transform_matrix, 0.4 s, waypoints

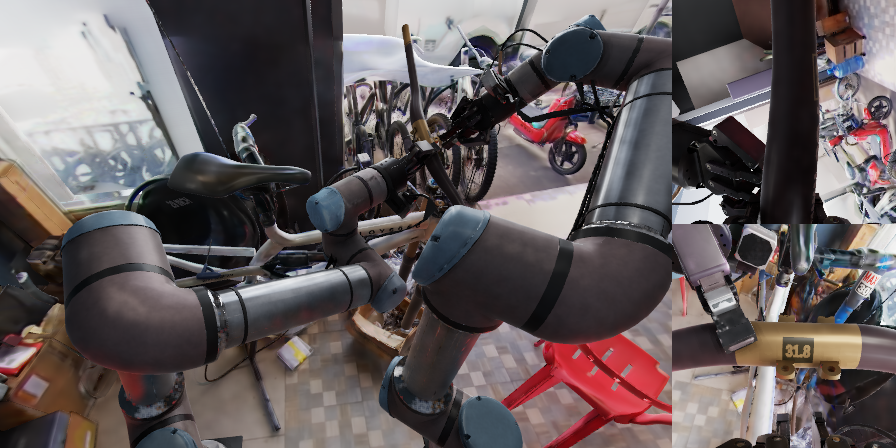R 545 -338 1418, 21 62 -76, 95 6 31, 19. L 490 -278 1420, 56 -83 -3, 29 23 -93, 36. Camera -109 -28 1841, 69 -3 -72, -9 -100 -3
right matrix: -0.243 0.947 0.210 0.545 0.782 0.064 0.620 -0.338 0.574 0.315 -0.756 1.418; gripper: 0.019
left matrix: -0.773 0.289 0.564 0.490 -0.517 0.227 -0.825 -0.278 -0.367 -0.930 -0.026 1.420; gripper: 0.036

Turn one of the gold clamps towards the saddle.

right matrix: -0.235 0.944 0.230 0.544 0.799 0.052 0.599 -0.324 0.554 0.325 -0.767 1.426
left matrix: -0.774 0.290 0.562 0.490 -0.517 0.222 -0.827 -0.279 -0.365 -0.931 -0.022 1.422; gripper: 0.000
